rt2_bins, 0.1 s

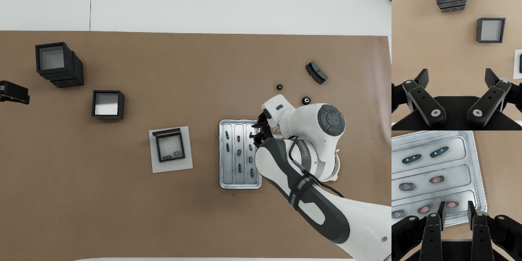R 553 -218 39, 7 23 -97, 98 -21 2, 33. L 581 421 315, 3 -1 -100, 0 -100 1, 88. Camera 427 7 886, 15 -3 -99, 0 -100 3

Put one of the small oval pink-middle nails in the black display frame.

0 128 127 126 128 128 128 162 128 128 128 128 128 128 0
